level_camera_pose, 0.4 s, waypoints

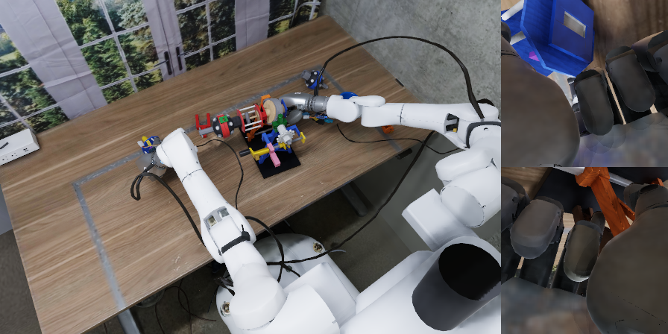R 83 1031 768, -48 86 -18, 35 0 -94, 26, tips -57 -136 235, -56 -170 235, -24 -130 145, -1 -129 144, 15 -131 138. L -325 1051 668, 7 62 78, -50 70 -51, 59, tips -63 134 223, -64 206 223, -26 152 124, -7 162 127, 13 158 114. Camera 1093, 0 87 50, 100 0 0
R521758442452586482535500406026t500500500i500500500m500500500r500500500l500500500 L419763417507562578450570449059t500500500i500500500m500500500r500500500l500500500

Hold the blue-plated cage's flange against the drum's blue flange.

R522756442452586482535500406028 L419761417507561579451571450016
